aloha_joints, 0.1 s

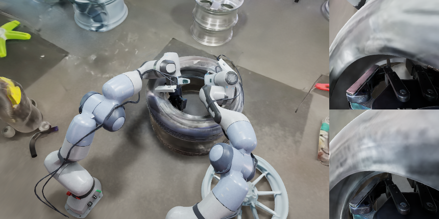R joints -20 57 48 -69 -33 146 -144, 863 -99 219, 50 34 -80, -12 -88 -46, 40. L joints -12 41 -5 -69 -32 80 1, 546 -9 230, -60 -41 -69, 6 83 -55, 39. Camera -90 -215 1337, 48 22 -85, 42 -91 0
[-0.202, 0.711, -0.089, -1.209, -0.553, 1.390, 0.019, 0.45, -0.345, 0.990, 0.834, -1.209, -0.570, 2.543, -2.506, 0.45]

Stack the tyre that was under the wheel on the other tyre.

[-0.204, 0.665, -0.097, -1.223, -0.580, 1.372, -0.028, 0.46, -0.345, 0.992, 0.838, -1.165, -0.571, 2.562, -2.523, 0.45]
